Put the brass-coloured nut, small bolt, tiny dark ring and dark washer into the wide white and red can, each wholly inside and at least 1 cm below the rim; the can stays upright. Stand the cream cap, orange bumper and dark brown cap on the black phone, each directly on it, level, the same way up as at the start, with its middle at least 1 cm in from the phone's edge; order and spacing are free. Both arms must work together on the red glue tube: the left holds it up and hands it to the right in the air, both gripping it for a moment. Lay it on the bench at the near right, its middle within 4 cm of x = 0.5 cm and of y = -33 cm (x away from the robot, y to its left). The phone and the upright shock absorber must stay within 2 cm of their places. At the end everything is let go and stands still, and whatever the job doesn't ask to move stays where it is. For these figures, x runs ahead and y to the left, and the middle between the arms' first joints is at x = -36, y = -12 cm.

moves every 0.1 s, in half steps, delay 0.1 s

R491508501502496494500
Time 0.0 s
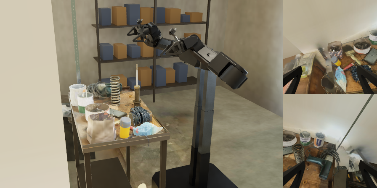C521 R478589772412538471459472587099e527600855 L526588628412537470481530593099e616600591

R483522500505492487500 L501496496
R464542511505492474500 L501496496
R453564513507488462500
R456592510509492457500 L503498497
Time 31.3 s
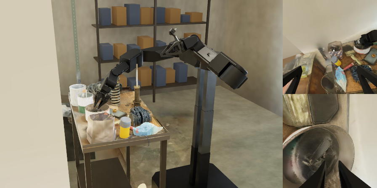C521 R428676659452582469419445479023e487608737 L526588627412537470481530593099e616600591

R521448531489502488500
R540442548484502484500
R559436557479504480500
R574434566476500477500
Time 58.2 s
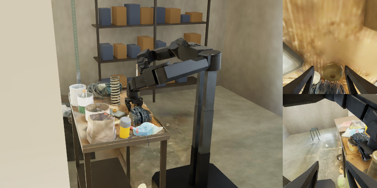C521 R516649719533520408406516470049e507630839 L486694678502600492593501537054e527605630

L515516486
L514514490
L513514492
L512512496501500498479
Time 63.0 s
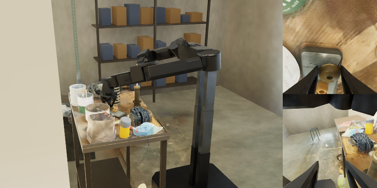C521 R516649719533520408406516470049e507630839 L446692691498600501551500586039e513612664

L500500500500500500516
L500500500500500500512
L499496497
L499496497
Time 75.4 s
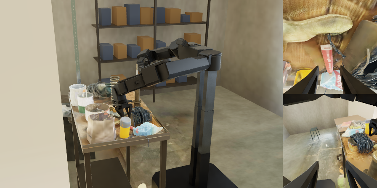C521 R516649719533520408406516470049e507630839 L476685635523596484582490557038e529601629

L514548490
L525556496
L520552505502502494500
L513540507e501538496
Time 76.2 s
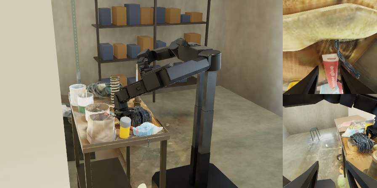C521 R516649719533520408406516470049e507630839 L478695632521596483580493559038e530608627

L501510509501500498471
L502510511501500498471
L502510511503500499485
L506510508503500499488
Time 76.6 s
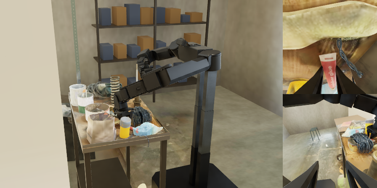C521 R516649719533520408406516470049e507630839 L477695631521596483580493560021e530608627

L506510506501500498488
L504510508501502498488
L504508506
L505508504
L505510504
L506508502
L506508502
L506508502
L505508504
L505508504
L502496505
L500486506
L495470509
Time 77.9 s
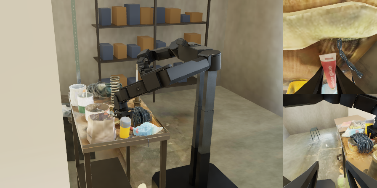C521 R516649719533520408406516470049e507630839 L477695631522596483580493560021e530608627

L492454512
L493432513506502508490
L493410513512504515490
L510394514521506518490
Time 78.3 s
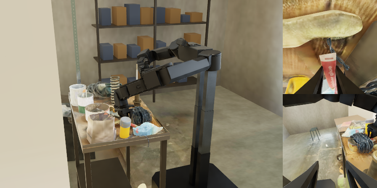C521 R516649719533520408406516470049e507630839 L478689635522596485581491559021e532604625

L521390518526506522490
L532386535533508526490
L537382547538510530490
L545388554541510529490e595450442
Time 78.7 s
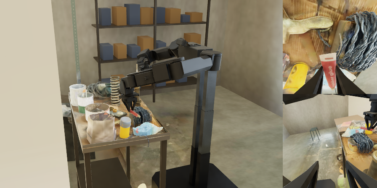C521 R516649719533520408406516470049e507630839 L483671639506600505583492555021e545594612

L547396559543510528490e592464450
L553410567544508526490
L558424577547504523490
L566446585548504519490
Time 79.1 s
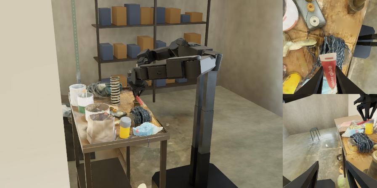C521 R516649719533520408406516470049e507630839 L492654651489592538586490550021e563590602

L566464591550504515490
L570484590553504512490
L569492588554504515490
L566490578553504519490
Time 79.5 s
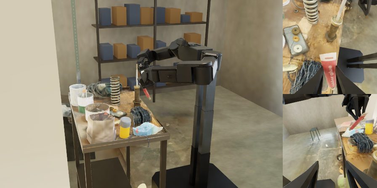C521 R516649719533520408406516470049e507630839 L503647669478568570588483545021e574596596

L565488576555506519490
L560486576556506522490
L556484575556506522490
L550480575550506520490
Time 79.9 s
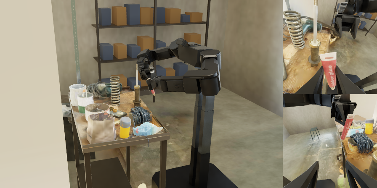C521 R516649719533520408406516470049e507630839 L513646684471529591592480535020e580609593

L542478574546504520490e491572507
L529472574536506517490e476564513
L521470579528508512490
L507468560515506512490
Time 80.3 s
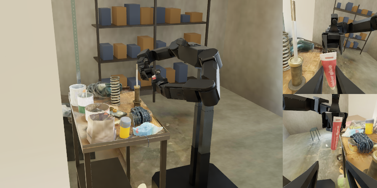C521 R516649719533520408406516470049e507630839 L519643697469498595594481530020e579622594

L502472541509506505490
L501486522
L502488511
L502490505
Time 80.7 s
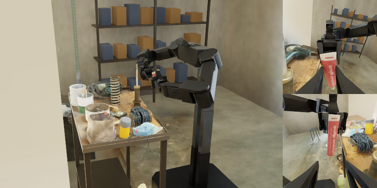C521 R516649719533520408406516470049e507630839 L519641704471492595595483527020e574625596

L502490505
L502490505
L502490505
L503490503
L501492503
L499496502
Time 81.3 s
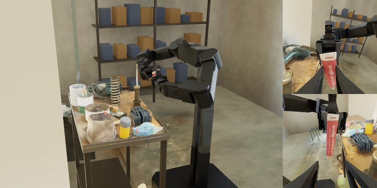C521 R516649719533520408406516470049e507630839 L519640704472492596595483526020e573625596

hold
hold
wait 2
R506502489
R514506477
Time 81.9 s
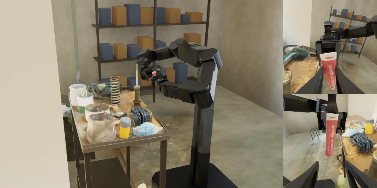C521 R516649719532520407406516471049e507630838 L519640705472491596595483526020e573625596

R528506463
R539506450497496497500
R537508454
R533506461
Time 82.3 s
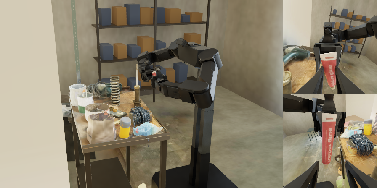C521 R518651712530520407405516473049e504634834 L519640705472491596595483526020e573625596

R520504473
R517502483
R511502493
R510502495
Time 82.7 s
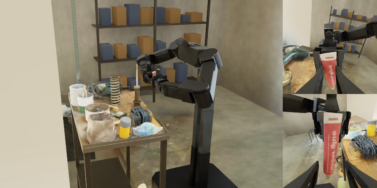C521 R520651707531519407405516472049e502638829 L519640705472491596595483526020e573625596

R510500497500498500460
R510500497500498500460
R510500497500498500475
R508500496500498500489
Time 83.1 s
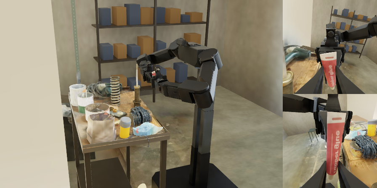C521 R520651707531519407405516472020e502638829 L519640704471491595595484527020e573625596

R508500496500498500491
R506500496498498499491
R505500498498498499491 L500500500500498500491
R503500497 L500500500500498500491
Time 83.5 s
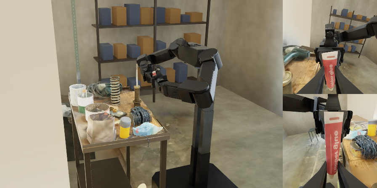C521 R521651707531520407405516472018e502638829 L519640705472491596595483526018e573625596

R503502497 L500500500500500500492
L501502498
hold
hold
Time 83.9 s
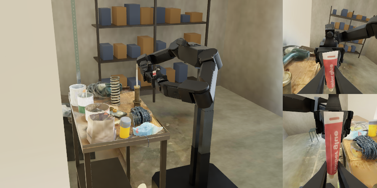C521 R521651707532519407406516471018e502638829 L519640705473491596595484526016e573625596

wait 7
L500502500500498500528
L498502499500498500528
L503502499500500500519
hold
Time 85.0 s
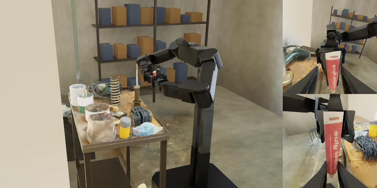C521 R522651707532519407406516471018e501639828 L519640705472491595595484527041e573625596

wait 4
L503500499
R493498513 L504500489
R490496522 L507502479
R483494530 L507506456
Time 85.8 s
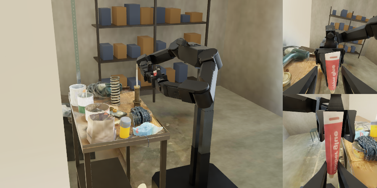C521 R522651708533519408406516469018e502638829 L520639704473490596595483525042e574625596

R482494532 L508510441
R470506538513502505490 L504514429496494501500
R458516542526502511490 L504514429496494501500
R435528547538502520490 L500512439496494499500
